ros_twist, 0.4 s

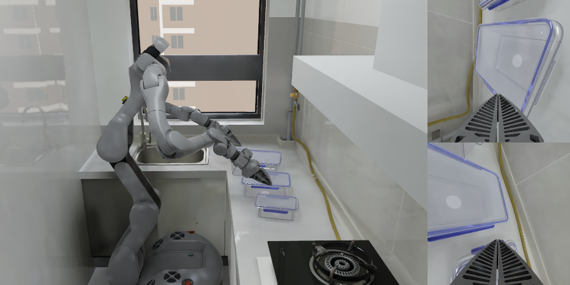R 573 -158 131, 75 10 -66, 64 -34 69, 0. L 457 335 155, 81 6 -59, -59 -5 -81, 0. Base. Camera 262 -1877 978, 1 94 -34, 100 -1 0

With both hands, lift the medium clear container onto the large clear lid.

right_twist: {linear: {x: -0.011, y: 0.021, z: -0.008}, angular: {x: 0.06, y: 0.00, z: -0.01}}
right_gripper: {position: 0.000}
left_twist: {linear: {x: 0.044, y: -0.216, z: 0.039}, angular: {x: -0.23, y: 0.36, z: -0.26}}
left_gripper: {position: 0.000}
cmd_vel: {linear: {x: 0.000, y: 0.000}, angular: {z: 0.002}}
